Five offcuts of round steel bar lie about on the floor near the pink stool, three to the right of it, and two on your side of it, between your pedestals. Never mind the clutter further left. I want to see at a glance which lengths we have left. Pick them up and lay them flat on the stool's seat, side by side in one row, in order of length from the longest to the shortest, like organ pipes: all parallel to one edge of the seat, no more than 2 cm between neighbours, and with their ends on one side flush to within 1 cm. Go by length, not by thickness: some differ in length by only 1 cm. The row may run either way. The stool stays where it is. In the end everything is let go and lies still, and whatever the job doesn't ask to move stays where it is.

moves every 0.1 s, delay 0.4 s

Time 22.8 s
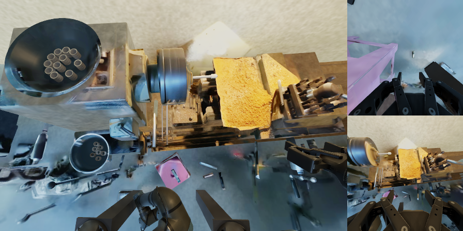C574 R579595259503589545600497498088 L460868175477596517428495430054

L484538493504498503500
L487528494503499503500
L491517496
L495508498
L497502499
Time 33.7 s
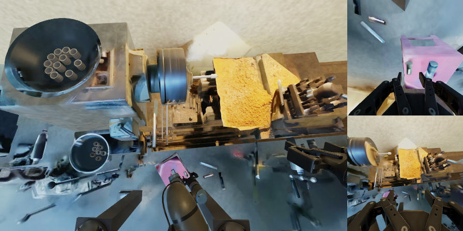C574 R579595259503589545600497498088 L522832218476592531416496447054

L500491500
L501497500
hold
hold
hold
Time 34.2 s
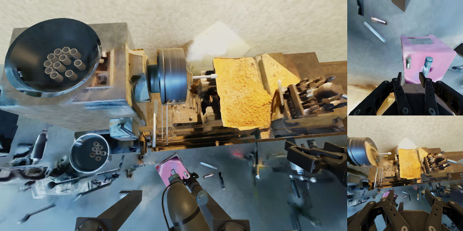C574 R579595259503589545600497498088 L522825218476592531416496447054

hold
L495502493
L483505477500500498500
L466507455500500495500
L449506438500500494500
L440500432500501493500
L436493433500501493500
L440487441500501494500
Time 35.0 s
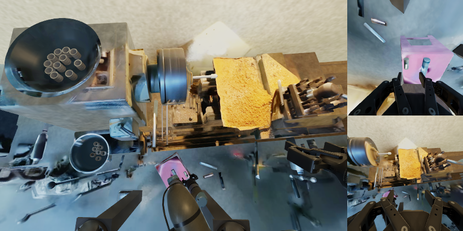C574 R579595259503589545600497498088 L517826212478593531416498446054

L449485454500500495500
L467489472500500497500
L484495487
L496499496
hold
